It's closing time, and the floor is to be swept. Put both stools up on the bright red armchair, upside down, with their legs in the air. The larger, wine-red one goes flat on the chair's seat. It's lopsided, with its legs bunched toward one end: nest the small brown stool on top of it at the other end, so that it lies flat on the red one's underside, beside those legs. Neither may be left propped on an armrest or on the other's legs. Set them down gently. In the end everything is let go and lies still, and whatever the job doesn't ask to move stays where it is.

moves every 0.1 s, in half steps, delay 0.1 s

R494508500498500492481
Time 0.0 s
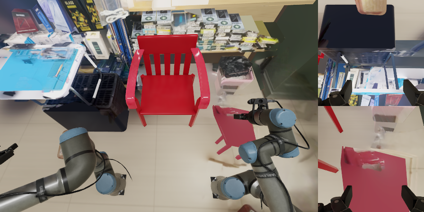C561 R616706339504589545600497496088 L313665296504554584400502503088

R489514499493502485481
R477528499489502472481
R470536499486504463495
R457546497484502452500
R453552497483504447500
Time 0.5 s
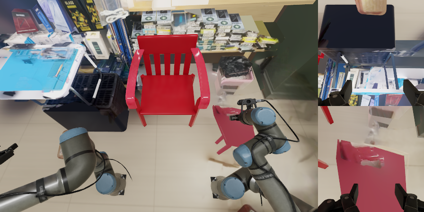C561 R610713339526589536596474495069 L313665296504554584400502503088

R445552493486502444500
R442550490490502442500
R439546486493502441500
R441548486493502441500
R444546489493504441500
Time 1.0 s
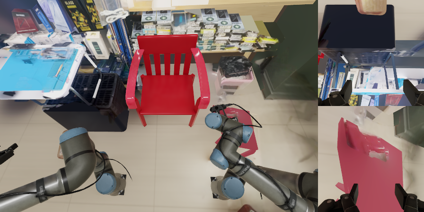C561 R597724336565571528574433497069 L313665296504554584400502503088

R447542492494504443500
R453540497493508441500
R455540498493508441500
R459540497496508442500
R458538495496506442500
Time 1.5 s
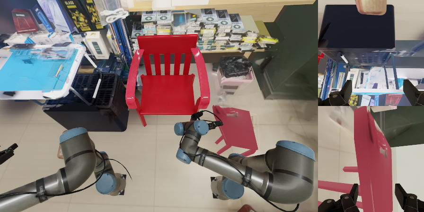C561 R587734334591535521536407498069 L313665296504554584400502503088

R468534493497506446500
R475532495496504451500
R492522494497502465500
R501516496498502475500
R505508496500502487500
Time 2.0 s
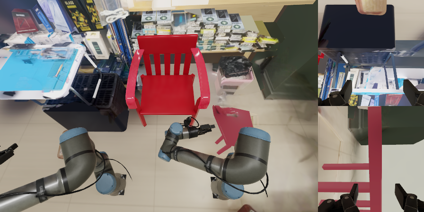C561 R582740333598502518502400500069 L313665296504554584400502503088

R502504499500500494500
hold
hold
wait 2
R516496503500500500490
R529492505500500500490
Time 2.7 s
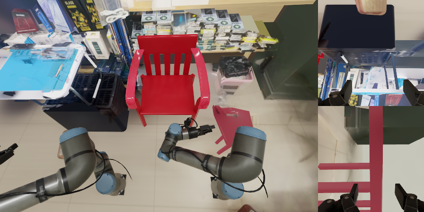C561 R583740333598500518500400500069 L313665296504554584400502503088

R551490509500500500490
R560492510
R563494511
R554498512
R543500509500502500460
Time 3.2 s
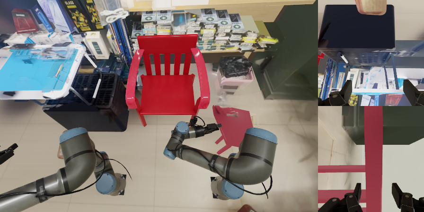C561 R594739335598499518499400500059 L313665296504554584400502503088

R538502507500502500460
R520500504500500500460
R509500501501500502460
R500500500500500500469
R500500500500500500469
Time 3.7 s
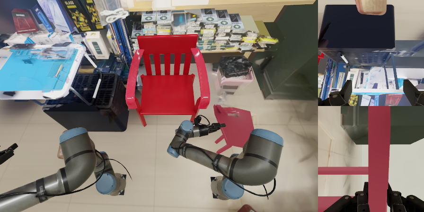C561 R600739336598500518500400500031 L313665296504554584400502503088

R500488500500500500469
R500476500
R500460500
R500452500
R500454500
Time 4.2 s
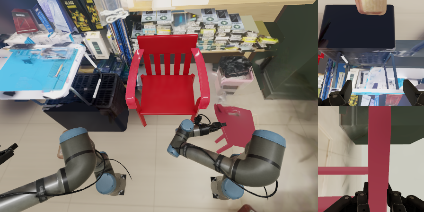C561 R600733336598500518500400500031 L313665296504554584400502503088

R500462500
R500480500
R500490500
hold
hold
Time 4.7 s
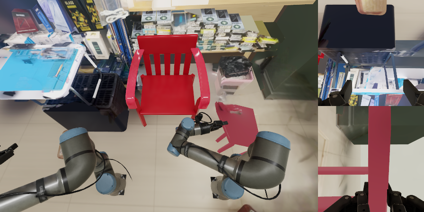C561 R600728336598500518500400500031 L313665296504554584400502503088

R498494501499498504490
R496488499501494510490
R492480501502490518490
R488476502502486525490
R485466507502482533490
R481458513503480541490
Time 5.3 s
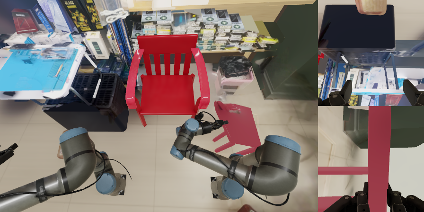C561 R599725336596512524512401500031 L313665296504554584400502503088

R474446517504484549490
R470440518501488554490
R465438507502500556490
R467442496499508555490
R463450476501516554490
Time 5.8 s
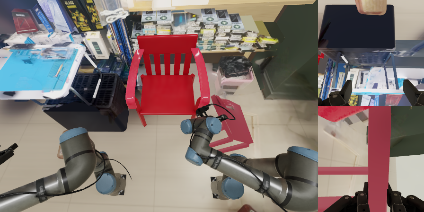C561 R591711339580551531554416499031 L313665296504554584400502503088

R464454466502520552490
R459458450504524551490
R457458445506526551490
R450462438510528551490
R443462436512528549490
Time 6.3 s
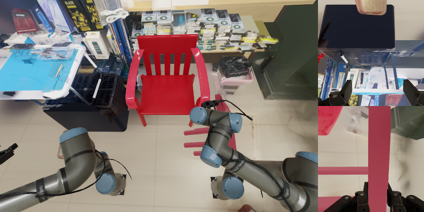C561 R583702329560577521580442486031 L313665296504554584400502503088

R437464436514528548490
R433462438516528548490
R431464443517530547490
R430466447519530544490
R428468454521532544490
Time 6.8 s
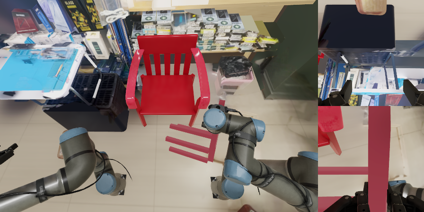C561 R568694315532592521589477461031 L313665296504554584400502503088

R428470458523534543490
R430478472524536541490
R431484483526536536490
R432494497528538533490
R432498503529540531490
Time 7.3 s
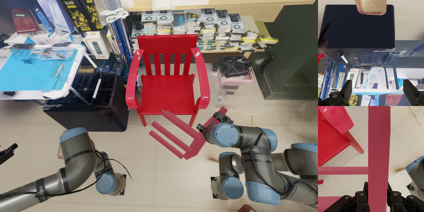C561 R550689308509593535574517435031 L313665296504554584400502503088

R434504511530542528490
R434506515530542526490
R433512520533540525490
R430514523535540522490
R428516526538540519490
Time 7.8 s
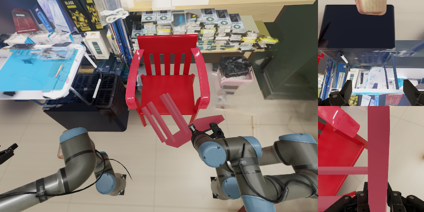C561 R536691311505583556543548424031 L313665296504554584400502503088

R428518530537538517490
R427520534541536516490
R426520537543534515490
R430522542546534512490
R433522547545532510490
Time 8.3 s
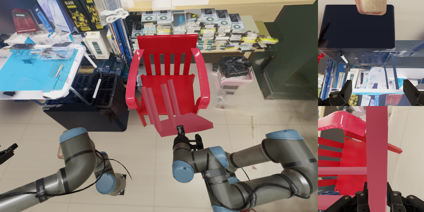C561 R521695318514565575517573434031 L313665296504554584400502503088

R441524559549532507490
R446524568548530505490
R451528577549528503490
R453532583549528501490
R460538589546526500490
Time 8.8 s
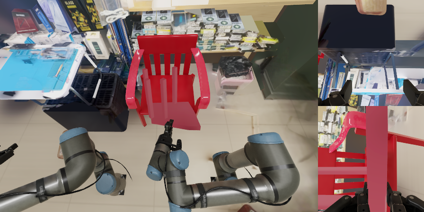C561 R508702335534530589500595468031 L313665296504554584400502503088

R465542592544522498490
R471548585537518496490
R473552578534516495490
R481556563526512496490
R484558554520508498490
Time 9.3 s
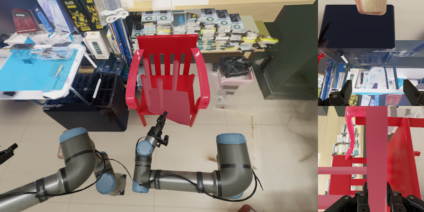C561 R501711352547504588500600495031 L313665296504554584400502503088

R492548532510504499490
R494540521506504500490
R499520509
R499512504
hold
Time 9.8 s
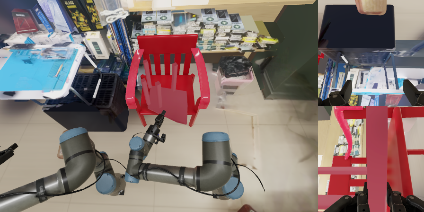C561 R500720358550497586501600503031 L313665296504554584400502503088

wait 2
R500516500502500499490
R500530500
R500540500
R500540500502502499490
R500532500
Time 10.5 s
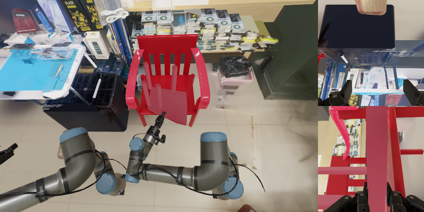C561 R500726358550497586501600504031 L313665296504554584400502503088

R503526501
R503512501
R503508501
hold
hold
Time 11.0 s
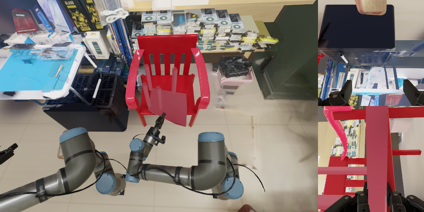C561 R500729358551496586501600504031 L313665296504554584400502503088

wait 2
R500502500499500498517
R500502500500500500517
R491502484500500500517
R481502468500500500513
R474500452496500501500
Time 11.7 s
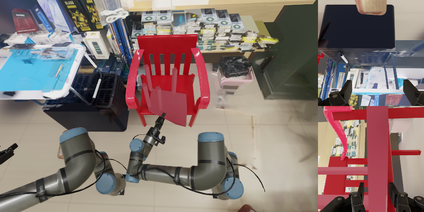C561 R499729357551496586501600504048 L313665296504554584400502503088

R473500450494498502500
R491492467487498506500
R510488484482500510500
R522482497477500514500
R522484497477500514500
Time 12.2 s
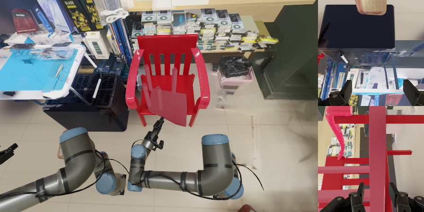C561 R497728349551508586495600494048 L313665296504554584400502503088

R523482499475500514500
R522484497475500514500
R524482496475500514500
R524482496475500513500
R522484503478500511500
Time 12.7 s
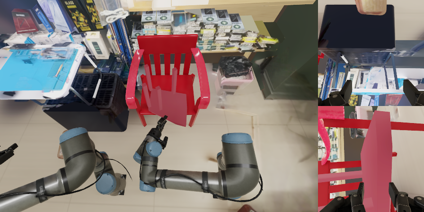C561 R503724349548530582484595474048 L313665296504554584400502503088

R517488507482500510500
R509494522491500505500
R504498532
R503500547
R501500554
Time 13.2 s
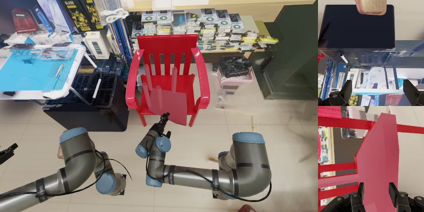C561 R505723354547538580481592467048 L313665296504554584400502503088

R501498561
R501498561
R501498561
R501500561
R499498555
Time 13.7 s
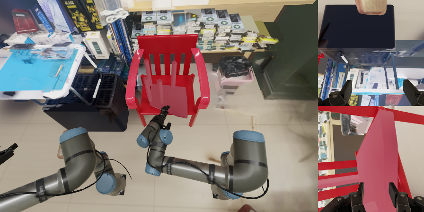C561 R506723368547538580481592467049 L313665296504554584400502503088

R501498548
R499498528
R500500513
hold
hold
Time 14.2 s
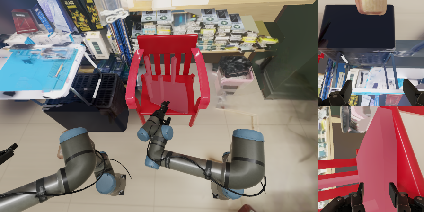C561 R506723374547538580481592467049 L313665296504554584400502503088

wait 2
R491492486 L497518497502498493481
R482486472 L496536493503498484481
R465472444 L489572485505496469482
R457464426 L485594480506494460500
R493442414492498507500 L482620476507492449500
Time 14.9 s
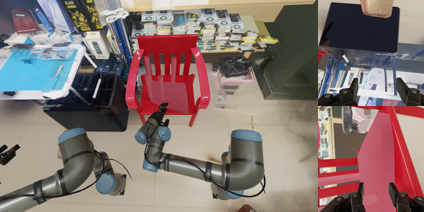C561 R501719366547538580481592467049 L311676293510551586402518501069

R539428414483498512500 L481630475509490444500
R585420426476496516500 L481640473509490442500
R597424435474494517500 L481640473509488442500
R608430446473492519500 L481642475509490442500
R610430449473490519500 L481642475510488442500
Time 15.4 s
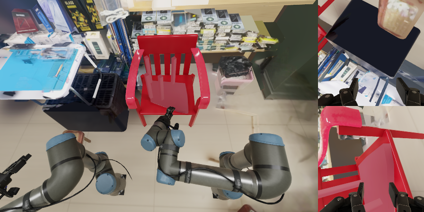C561 R517702349539556573472583451049 L307707287523537590420560496069

R613436454475490519500 L484640476510488442500
R616436456475490519500 L484640478509488442500
R618440455475490521500 L487640479509490442500
R619440457475490521500 L487640481509488442500
R607446461479490519500 L489638485508488441500
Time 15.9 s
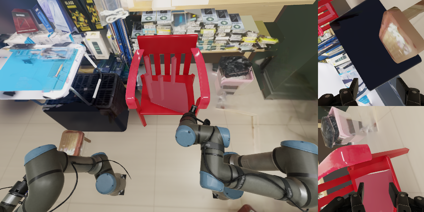C561 R541689340525573563466568435049 L304736283527520594451587496069

R596452464480490517500 L489636491508486441500
R569466473485492513500 L494622500508488447500
R551474481490494509500 L496610506508488453500
R524488490496498506500 L501580515505492465500
R511494494 L502558518504494473500
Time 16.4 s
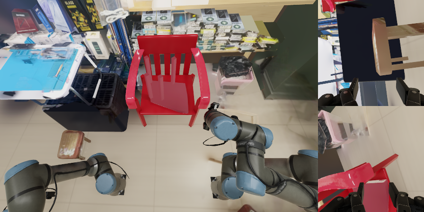C561 R559681334512583555464555425049 L302767282522502597495600499069

L502526514503498489500
L500512506
L501500502
hold
hold
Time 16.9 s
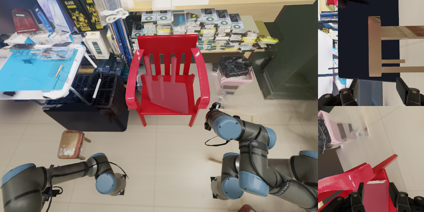C561 R559681333512583554463555425049 L302770284521500598500600500069

L505496515500500500490
L509494529499500498490
L516492549499500498490
L517494558
L516496562
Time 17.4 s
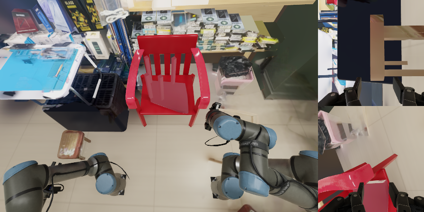C561 R559681333512583554463554425049 L304769292522500598501600500058

L514498554
L510500545500500500460
L510500537501500502460
L505500522501500502460
L502500508500500500460
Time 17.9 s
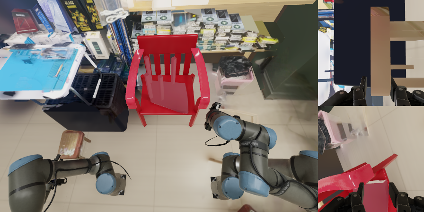C561 R559681333512583554463554425049 L307768302522500598500600500031

L500500500500500500469
L500500500500500500469
L500492500500500500469
L500482500
L500470500
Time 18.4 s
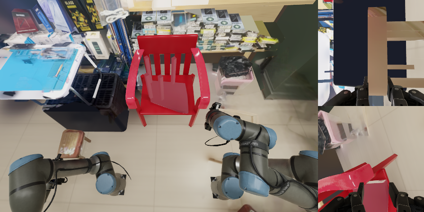C561 R559681333512583554463554425049 L307768302522500598500600500032

L500464500
L500468500
L500474500
L500486500
L500492500
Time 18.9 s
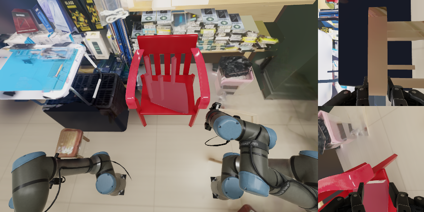C561 R559681333512583554463554425049 L307762302522500598500600500032

hold
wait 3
L508490499497504503490
L516482499493508504490
L534464500487514511490
L544456498483518514490
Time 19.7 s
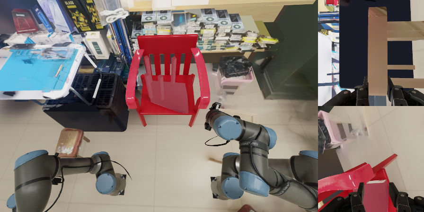C561 R559681333512583554463554425049 L309758301526504597498600496032

L563438500479526519490
L574430501475530521490
L585416504471534528490
L590410506470534531490
L597408513471536535490
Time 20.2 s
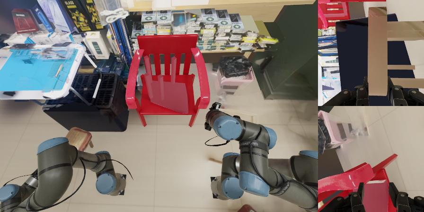C561 R559681333512583554463554425049 L327741302544530585475595480032

L598408516472536537490
L601410520474536538490
L600410522477534539490
L602410523480534540490
L603410525482536542490
